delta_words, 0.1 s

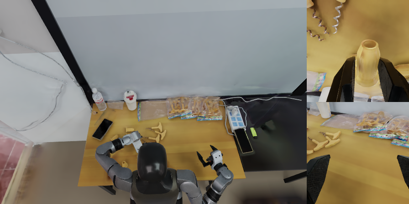R 259 970 340, -40 26 88, 91 2 41, 82. L -155 1093 452, -17 95 28, -87 -1 -50, 25. Camera 1152, -2 82 57, 100 2 0

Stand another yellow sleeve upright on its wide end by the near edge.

R right 0 L right 1 up 2 away 1 tipright 1 close 10
